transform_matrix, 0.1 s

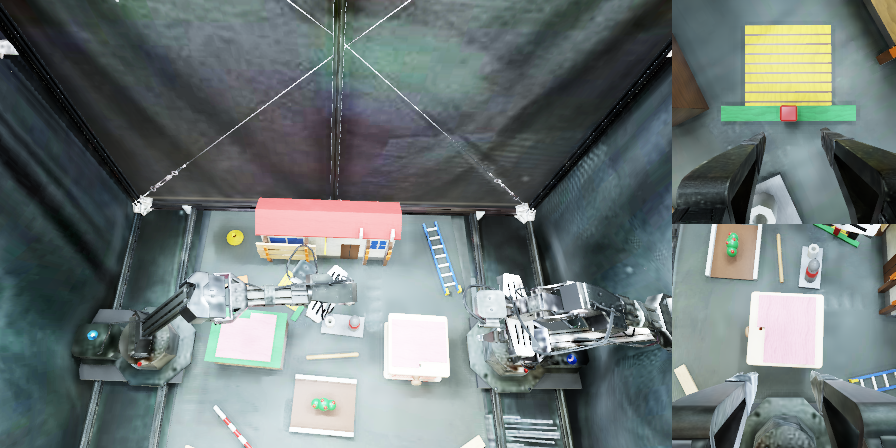R -5 -301 342, 0 46 -89, 100 1 1, 37. L 132 51 57, 24 44 -87, 88 -48 0, 43. Camera -216 4 1238, 43 -1 -90, 2 -100 2
right matrix: -0.010 1.000 0.002 -0.005 0.890 0.008 0.457 -0.301 0.457 0.006 -0.890 0.342; gripper: 0.037
left matrix: 0.418 0.877 0.237 0.132 0.760 -0.481 0.437 0.051 0.497 -0.003 -0.868 0.057; gripper: 0.043

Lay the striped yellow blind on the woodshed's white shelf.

right matrix: -0.009 1.000 0.002 -0.004 0.889 0.007 0.457 -0.301 0.457 0.007 -0.889 0.343; gripper: 0.038
left matrix: 0.417 0.877 0.238 0.134 0.762 -0.480 0.435 0.056 0.496 0.000 -0.869 0.052
